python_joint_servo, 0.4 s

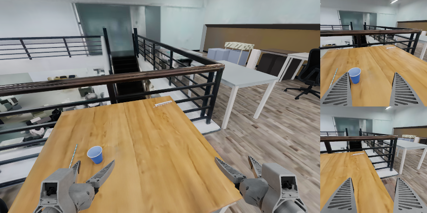R joints -128 4 8 -164 4 -18 6, 348 -260 217, 93 0 -36, 0 -100 1, 118. L joints 128 -3 -8 -163 -5 17 -5, 346 261 210, 93 1 -37, 0 -100 -1, 119. Base. Camera 50 24 656, 84 -1 -54, -2 -100 0
right.servo_j([-2.225, 0.069, 0.139, -2.866, 0.072, -0.309, 0.108])
right.gripper.move(0.118)
left.servo_j([2.231, -0.054, -0.140, -2.851, -0.087, 0.299, -0.091])
left.gripper.move(0.119)
base.move(0.000, 0.000, 0.000)

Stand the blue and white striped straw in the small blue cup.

base.move(0.017, 0.006, -0.031)
